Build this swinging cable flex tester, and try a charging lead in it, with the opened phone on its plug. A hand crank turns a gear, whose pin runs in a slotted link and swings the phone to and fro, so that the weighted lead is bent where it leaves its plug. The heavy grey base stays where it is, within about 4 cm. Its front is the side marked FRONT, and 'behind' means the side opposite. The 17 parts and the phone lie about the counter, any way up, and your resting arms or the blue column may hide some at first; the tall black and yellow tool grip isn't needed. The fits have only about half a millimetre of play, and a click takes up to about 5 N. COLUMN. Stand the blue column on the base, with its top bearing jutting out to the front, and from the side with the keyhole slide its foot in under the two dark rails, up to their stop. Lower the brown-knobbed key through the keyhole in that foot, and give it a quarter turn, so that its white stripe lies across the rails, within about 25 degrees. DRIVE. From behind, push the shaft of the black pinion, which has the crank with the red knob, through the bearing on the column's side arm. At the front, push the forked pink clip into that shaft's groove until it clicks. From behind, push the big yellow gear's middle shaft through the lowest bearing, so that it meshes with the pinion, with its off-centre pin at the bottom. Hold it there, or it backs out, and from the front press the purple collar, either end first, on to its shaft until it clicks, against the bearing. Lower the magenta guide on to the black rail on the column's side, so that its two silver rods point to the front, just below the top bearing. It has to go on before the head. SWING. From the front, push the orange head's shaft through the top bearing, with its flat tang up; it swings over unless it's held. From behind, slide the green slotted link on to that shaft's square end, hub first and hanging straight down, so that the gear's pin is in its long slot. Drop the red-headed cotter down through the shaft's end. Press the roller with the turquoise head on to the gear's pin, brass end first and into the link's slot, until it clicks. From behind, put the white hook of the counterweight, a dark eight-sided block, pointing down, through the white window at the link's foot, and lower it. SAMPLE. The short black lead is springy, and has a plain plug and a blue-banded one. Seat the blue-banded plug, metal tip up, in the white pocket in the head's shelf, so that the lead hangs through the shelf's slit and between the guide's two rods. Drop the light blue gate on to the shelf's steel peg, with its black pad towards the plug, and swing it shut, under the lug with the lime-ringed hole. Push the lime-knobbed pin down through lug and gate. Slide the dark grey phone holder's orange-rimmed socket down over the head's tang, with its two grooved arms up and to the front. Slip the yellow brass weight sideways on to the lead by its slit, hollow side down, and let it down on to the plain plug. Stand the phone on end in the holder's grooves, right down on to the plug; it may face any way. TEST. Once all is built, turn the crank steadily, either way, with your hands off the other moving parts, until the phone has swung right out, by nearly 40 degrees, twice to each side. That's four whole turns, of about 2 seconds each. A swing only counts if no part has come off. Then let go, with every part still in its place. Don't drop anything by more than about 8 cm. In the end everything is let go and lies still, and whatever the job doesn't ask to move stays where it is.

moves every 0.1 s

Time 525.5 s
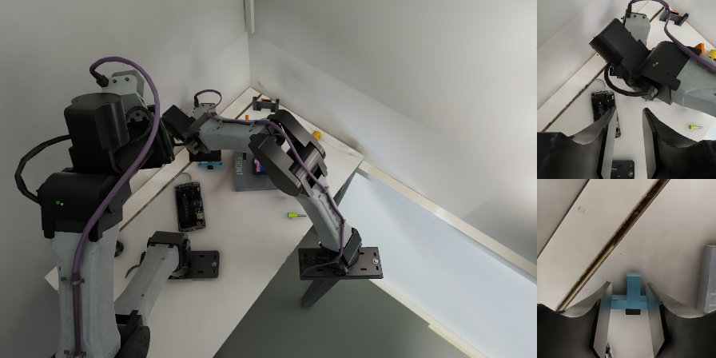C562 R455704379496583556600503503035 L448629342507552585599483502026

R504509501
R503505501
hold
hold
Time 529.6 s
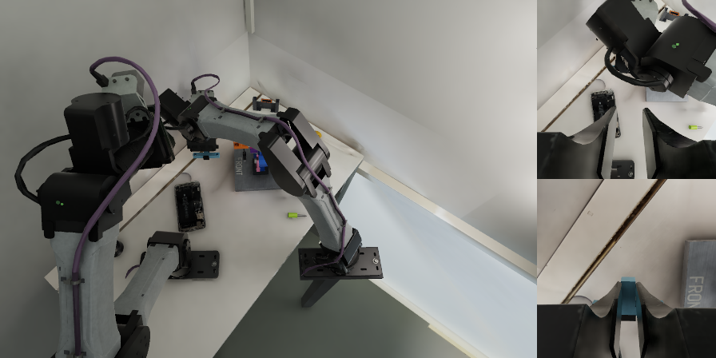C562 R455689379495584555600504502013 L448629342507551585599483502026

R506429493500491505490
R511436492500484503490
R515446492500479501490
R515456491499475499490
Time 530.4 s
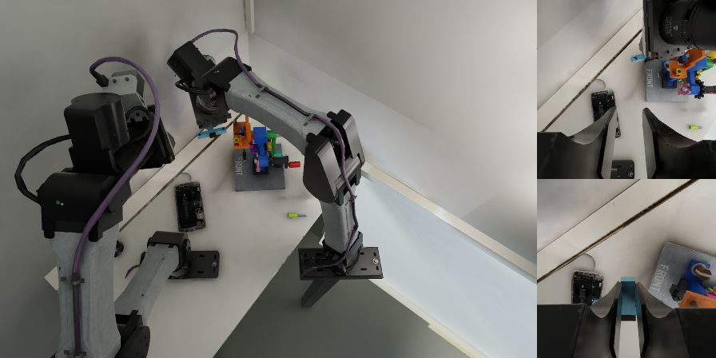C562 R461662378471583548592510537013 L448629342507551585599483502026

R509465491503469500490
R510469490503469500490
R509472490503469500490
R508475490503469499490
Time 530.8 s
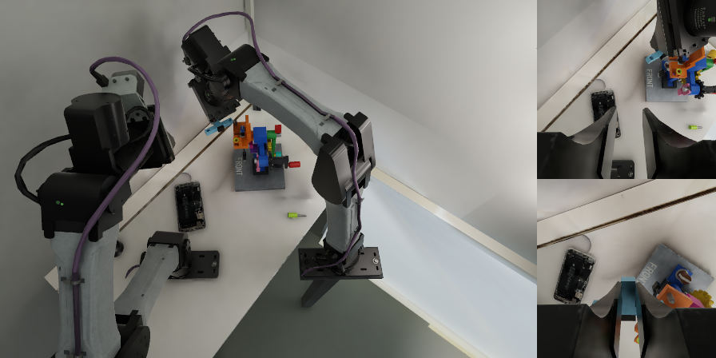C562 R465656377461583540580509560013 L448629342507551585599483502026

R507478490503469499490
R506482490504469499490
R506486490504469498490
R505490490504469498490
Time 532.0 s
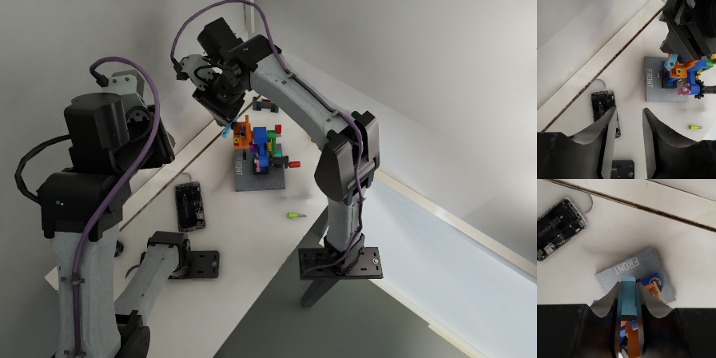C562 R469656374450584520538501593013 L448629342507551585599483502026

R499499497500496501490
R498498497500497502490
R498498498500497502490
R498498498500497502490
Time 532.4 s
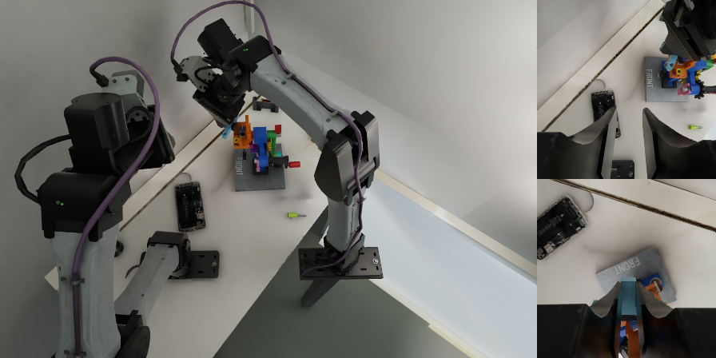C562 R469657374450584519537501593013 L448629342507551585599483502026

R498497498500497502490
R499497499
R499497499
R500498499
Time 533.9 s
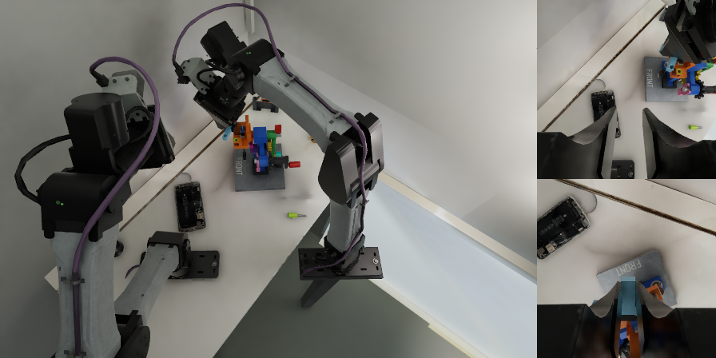C562 R469657373447583518534501594014 L448629342507551585599483502026

R499501502
hold
hold
hold
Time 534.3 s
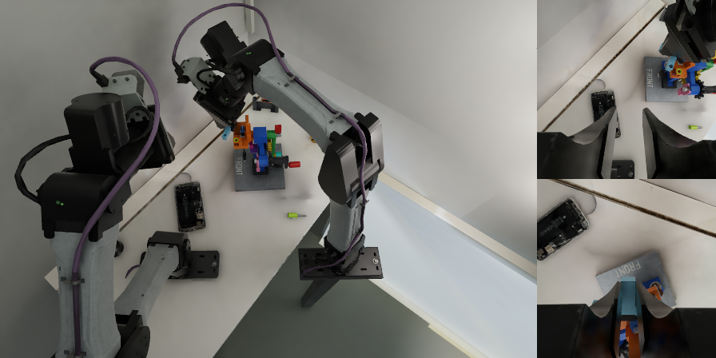C562 R468657373447583519534501594014 L448629342507551585599483502026

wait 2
R500503500
R500505500
R500506500
R500505500
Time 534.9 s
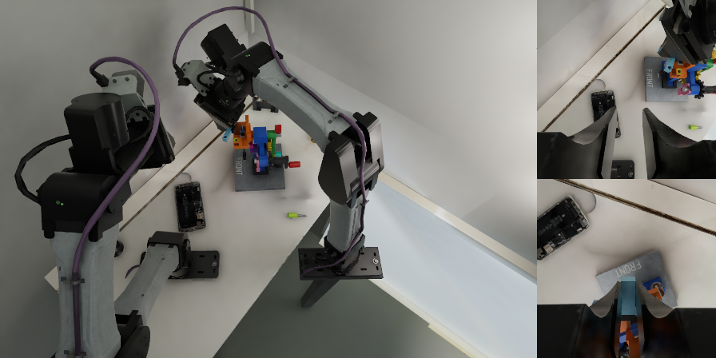C562 R468659373447583518534501594014 L448629342507551585599483502026

R500503500500500499490
R500503500
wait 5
R499502499
R498504499
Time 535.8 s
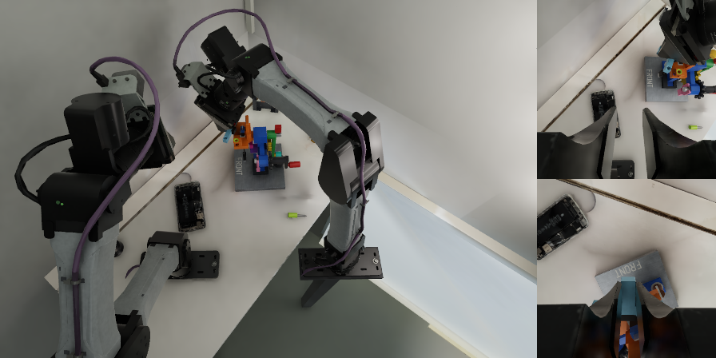C562 R469660373448583518534501594014 L448629342507551585599483502026

R498505499
R499505500
R499505500
R500505500
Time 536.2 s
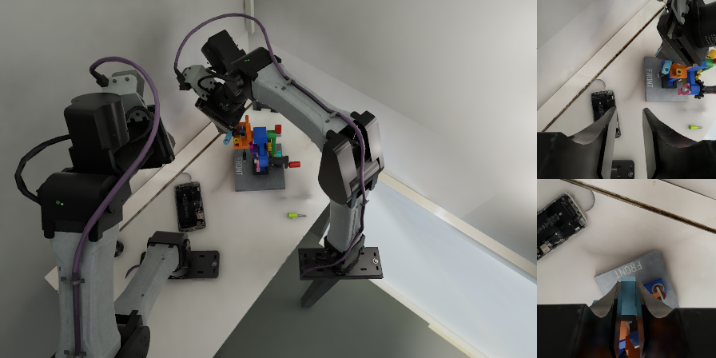C562 R469663373448584518534501594014 L448629342507551585599483502026

R500502500
hold
hold
hold
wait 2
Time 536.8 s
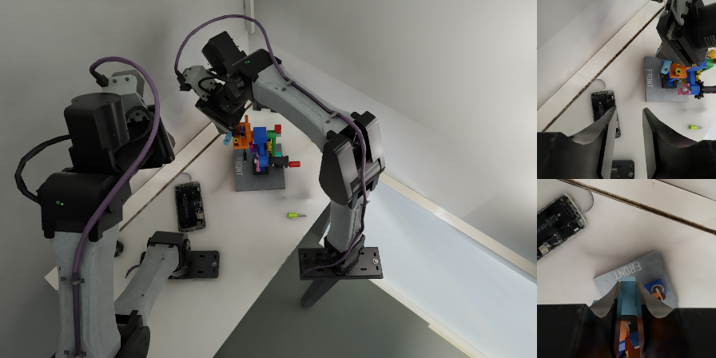C562 R469663373448583518534501594014 L448629342507551585599483502026

hold
hold
R501500500499499500490
hold
R502500498498494500490
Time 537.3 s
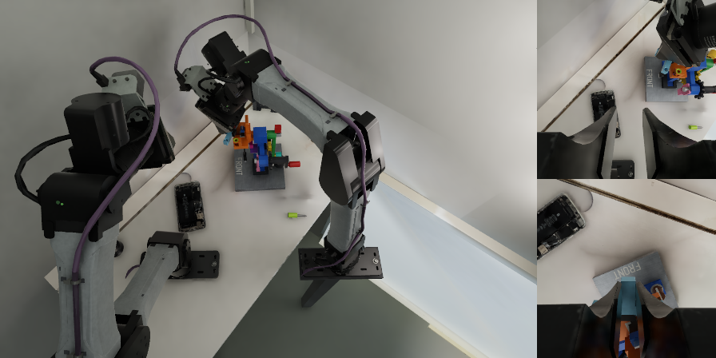C562 R469663373448583519534500594014 L448629342507551585599483502026

R501499495498488500490
R502499493498482500490
R503499492498479500490
R503499492498477500490
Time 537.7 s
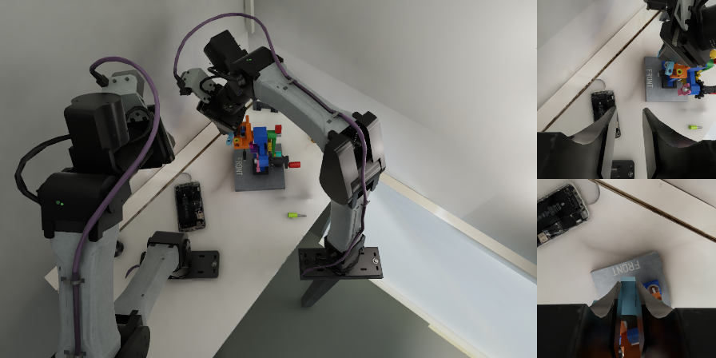C562 R470662372446583513521499598014 L448629342507551585599483502026

R503501492497476500490
R502503492497475500490
R503507493496475500490
R504506493497477499490
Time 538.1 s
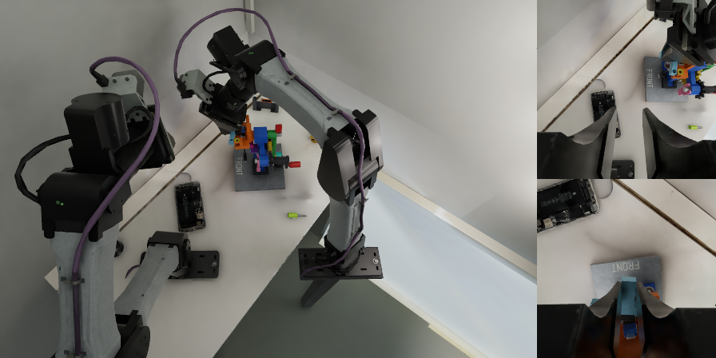C562 R470661371444583504506500600014 L448629342507551585599483502026

R504506493498479499490
R504506494498483499490
R504506495498486499490
R504506495497488499490
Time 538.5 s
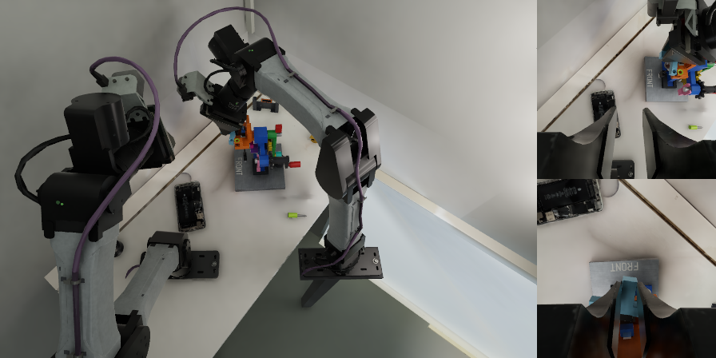C562 R470661370444583500499499600016 L448629342507551585599483502026

R504506495497489499490
R504506495497489499490
R504506495498490498490
R504506495499492498490
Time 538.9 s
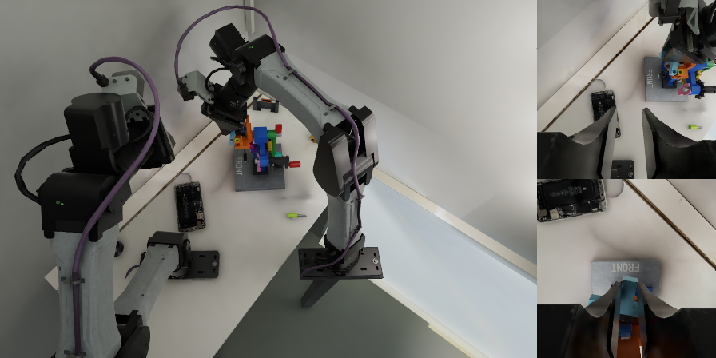C562 R470661370443582496494501600017 L448629342507551585599483502026

R504506496500493498490
R503506496499495498490
R503506497499497498490
R503506497499499497490
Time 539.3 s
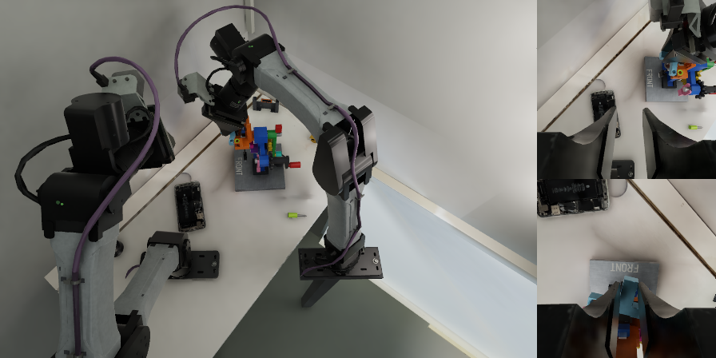C562 R470661370443582494489500599018 L448629342507551585599483502026

R503505498
R503505498498501497490
R503505498498501497490
R503505498498501498490
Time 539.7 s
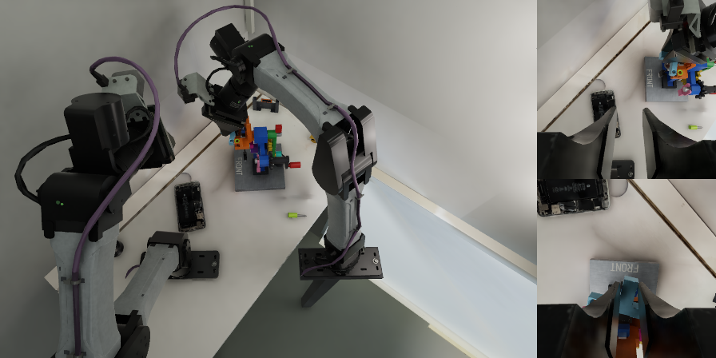C562 R470661370443582493488500599018 L448629342507551585599483502026

R503505498
R503505498
R503505498
R503505498
R503505498
R503504498
R501505498499503498490
R500504499499505499490
R498505501499509500490
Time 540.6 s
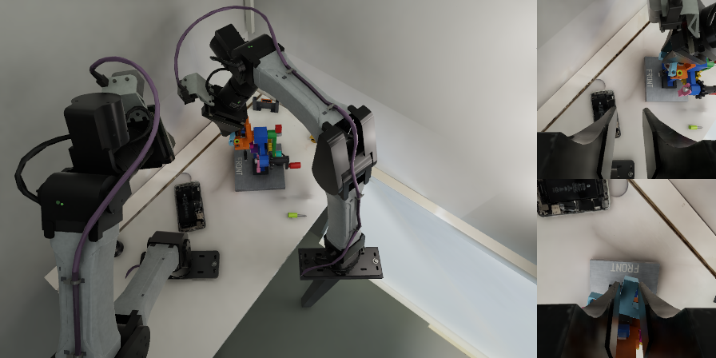C562 R470661370443582493489500599018 L448629342507551585599483502026

R497504504499513501490
R496501506500516502490
R493494510501518504487
R494493509501513504487
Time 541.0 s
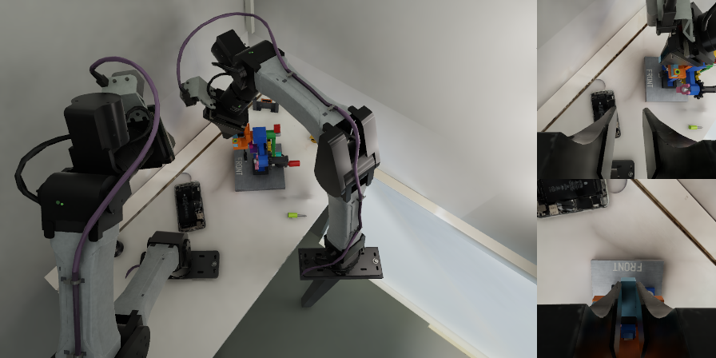C562 R471664370444583495494502600013 L448629342507551585599483502026

R495493508501508504487
R497493505501499503490
R498493502501492503490
R499493500501486503490
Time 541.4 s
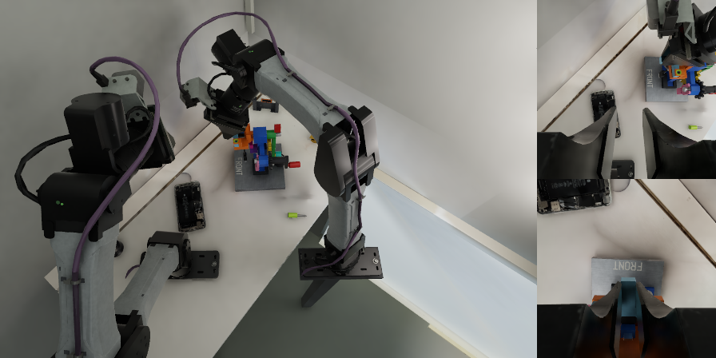C562 R471664369444583492488502599014 L448629342507551585599483502026

R500494500501482503490
R502495499502478503490
R504495497502476502490
R505495497503478502490
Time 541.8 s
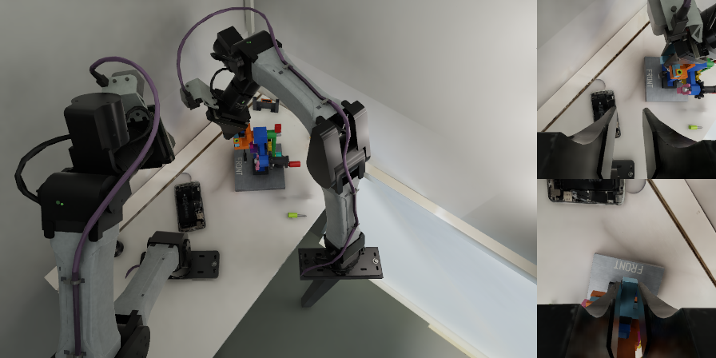C562 R471663368445581481471503596017 L448629342507551585599483502026

R506496497503480501484
R505497498504486501483
R505498499503490500482
R505498500503493500482
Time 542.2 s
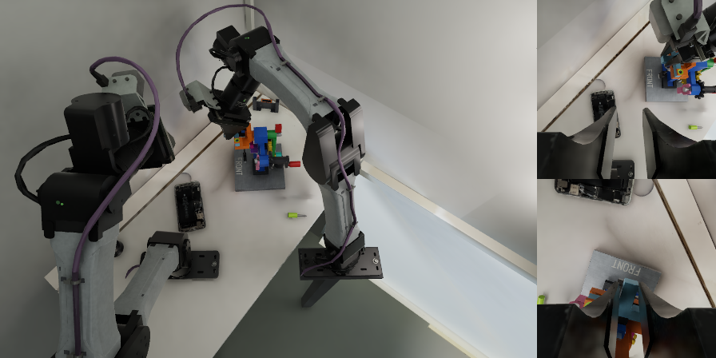C562 R471663368446581476461501592019 L448629342507551585599483502026

R505499500502495500490
R505499500502496500490
R505499500501496499490
R505499500501496499490
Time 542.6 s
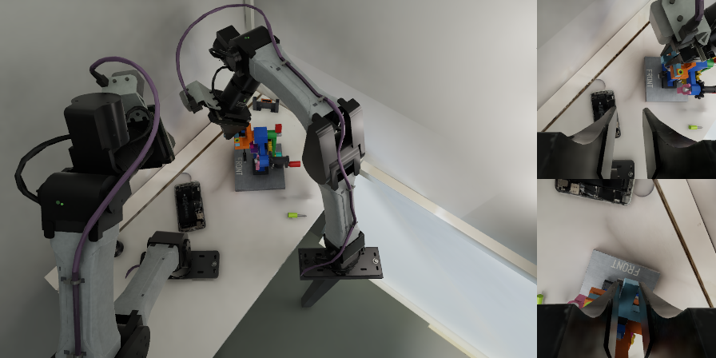C562 R471662368446581476460501592019 L448629342507551585599483502026

R505499500501497499490
R505499500501497499490
R505499500501497500490
R505499500501497499490
R505499500501497499490
R505499500501497499490
R502499499501499500490
R498499499500500500490
R498499499500500500514
R499499499500500500508
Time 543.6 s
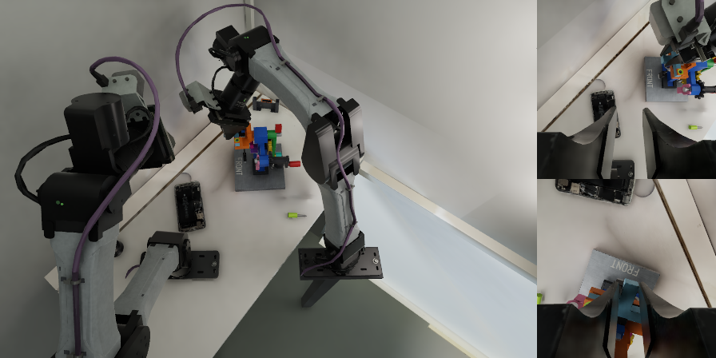C562 R471663367447581475457500590024 L448629342507551585599483502026

R499499499500500500506
R500499502499504500500
R500499504499505500500
R500499504499506500500
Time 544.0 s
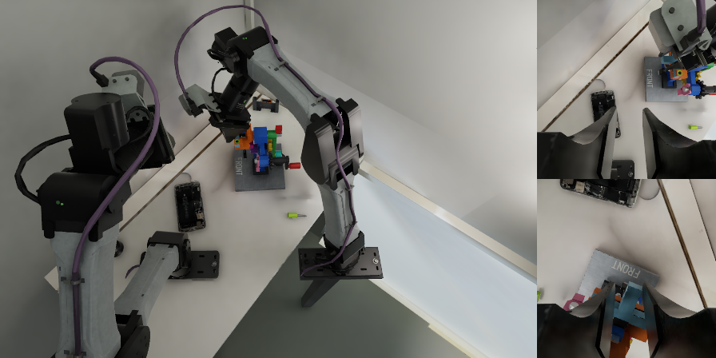C562 R471663367448581473454500589028 L448629342507551585599483502026

R498491503499506499500
R496483501499506499500
R492469500499506499500
R489456498500506500500
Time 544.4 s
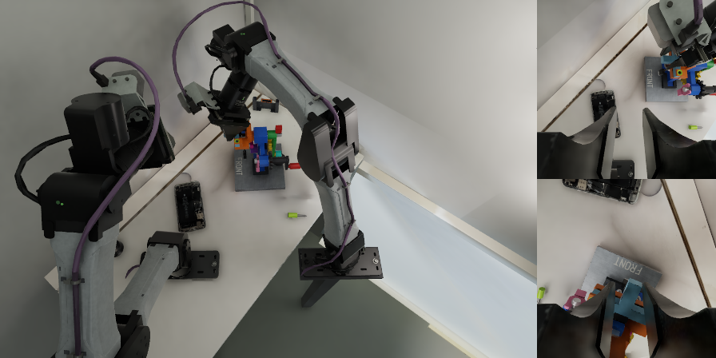C562 R471660368450582473456502590028 L448629342507551585599483502026

R488460498501505502500
R491472493499504503500
R498486486495504500500
R499491487494504500500
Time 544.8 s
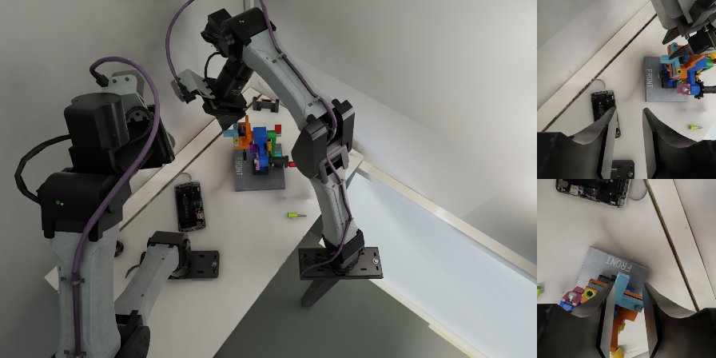C562 R469654369448582477456498590028 L448629342507551585599483502026

R497490489495504501500
R497489489496504501500
R496489490497503501500
R497491491497502502500
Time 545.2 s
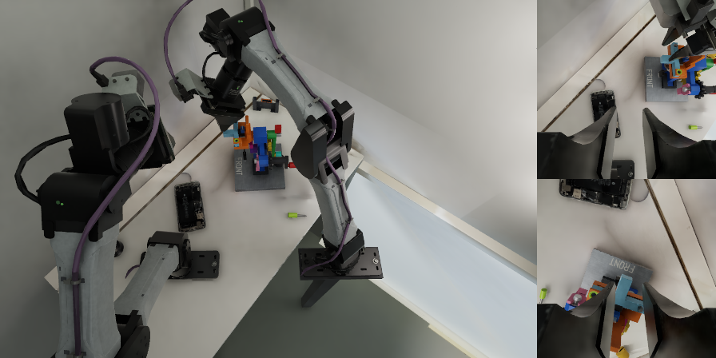C562 R469653368448582477459500591028 L448629342507551585599483502026

R499493493498501501500
R501495494
R502495495
R502496495
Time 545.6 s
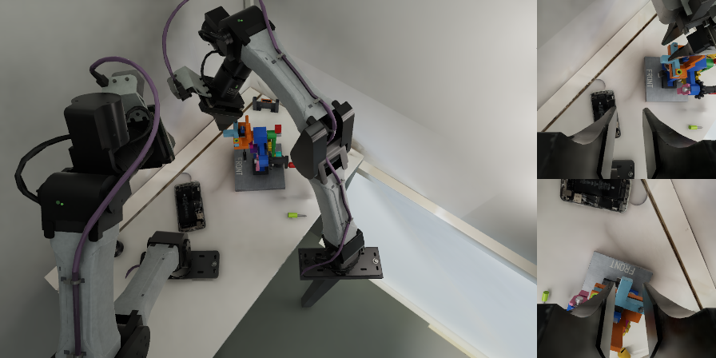C562 R468652368447581477460500592028 L448629342507551585599483502026

R503498495
R503499495
R503499495
R504499496
R504499496
R504499495
R504499495
R504500495
R504500496
R508493493501501499500
R513486490503503499500
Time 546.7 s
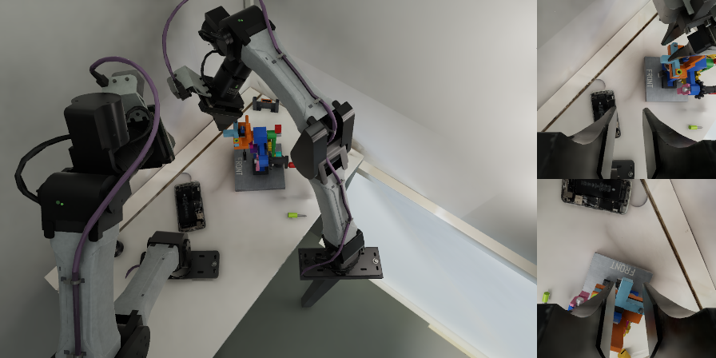C562 R468652367446581477460500591028 L448629342507551585599483502026

R523481483506506496507
R531478479510510493507
R527484485510510493505
R526496487510511491500
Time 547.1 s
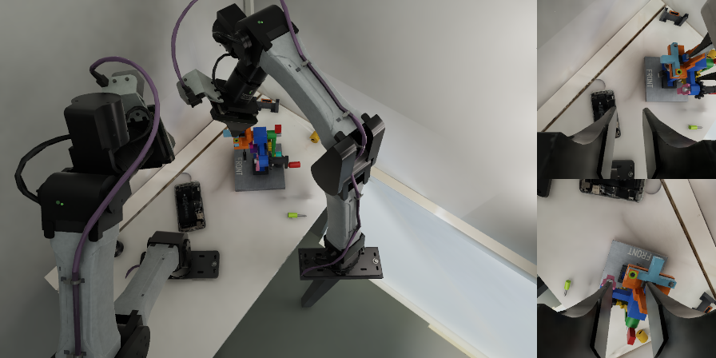C562 R478644357449584483464497593034 L448629342507551585599483502026

R525509490509512490500
R520515497508512491500
R515516502510511493500
R511518506512511494500
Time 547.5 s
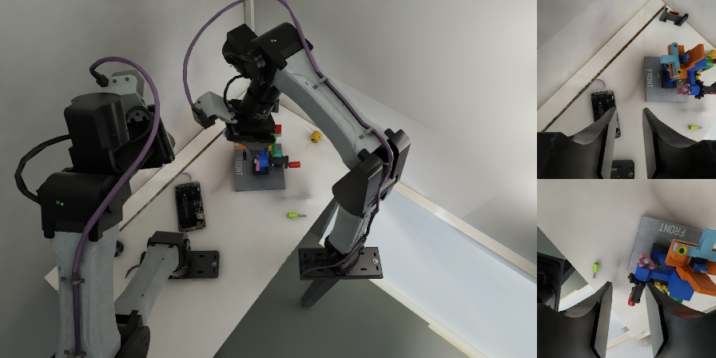C562 R489648346461590483472506596034 L448629342507551585599483502026

R508521508513510495500
R504524512515510496500
R501527516516510497500
R499531517516509497500
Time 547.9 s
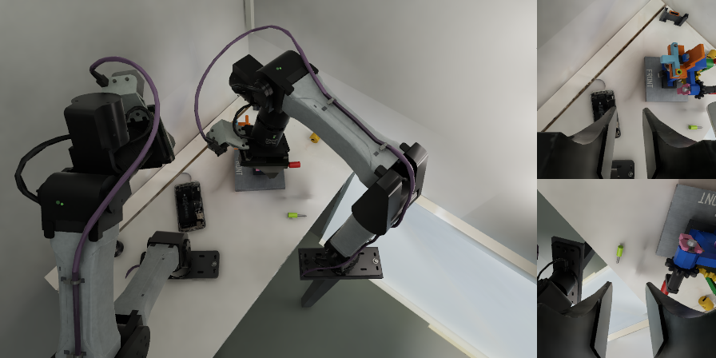C562 R499656337474595482478512597034 L448629342507551585599483502026

R497534519516509497500
R496536520517508497500
R495538521517508496500
R489527527517507500500
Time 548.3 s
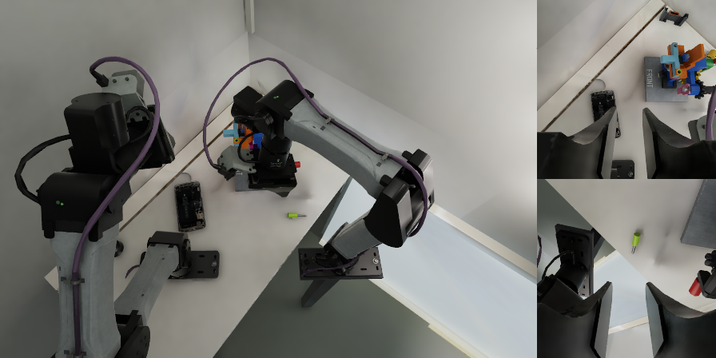C562 R506667331487598482484515597034 L448629342507551585599483502026

R487529528517507499500
R488534526516506498500
R491541521515506495500
R492545521514506492500
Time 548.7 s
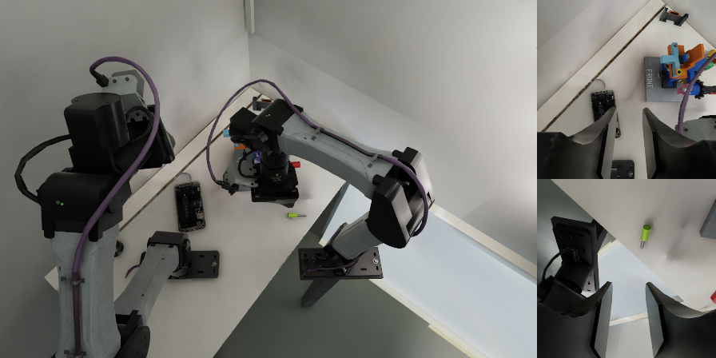C562 R510676328499598483489517598034 L448629342507551585599483502026

R490545523515506492500
R488544525514506493500
R487542526513505493500
R485538527514505495500
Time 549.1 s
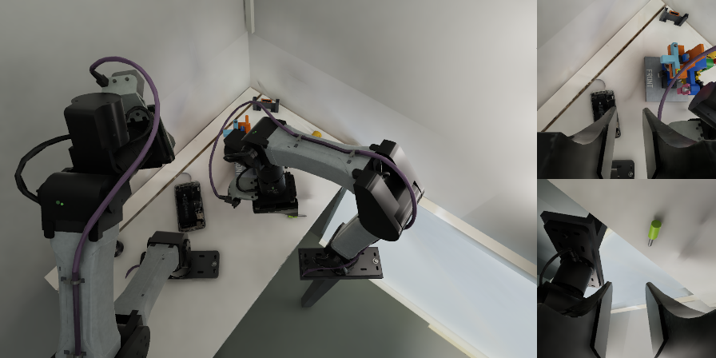C562 R514684326514597483494518598034 L448629342507551585599483502026

R484536527514504496500
R485533525513503498500
R484531525513502499500
R484527524513502501500
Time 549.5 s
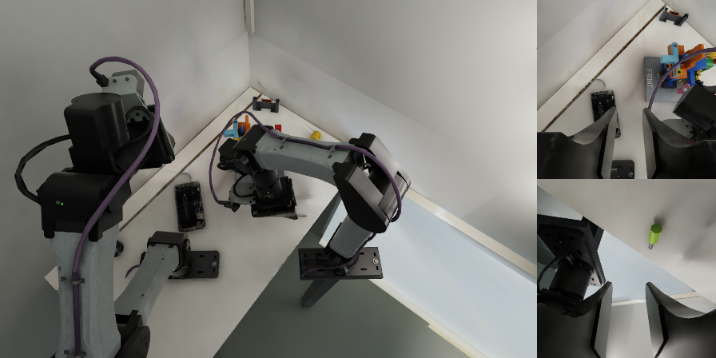C562 R514689326523596483498518598034 L448629342507551585599483502026

R484527524512501502500
R485527523512501502500
R485529522511501501500
R486529522511501500500
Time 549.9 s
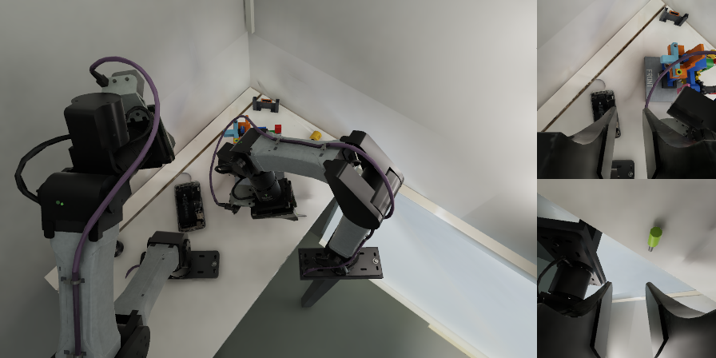C562 R515691326527595483500518598034 L448629342507551585599483502026

R485527522511501501500
R485524522512500503500
R485522522512500504500
R485521522512500505500
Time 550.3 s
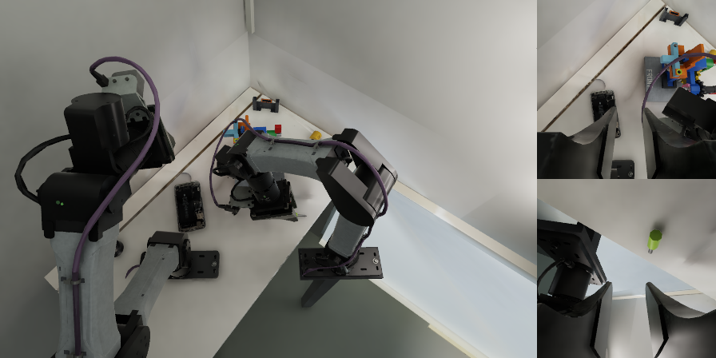C562 R515692327529594483501518598034 L448629342507551585599483502026

R485521522512500505500
R484521522512500505500
R484519520511500506500
R482516519510499507500
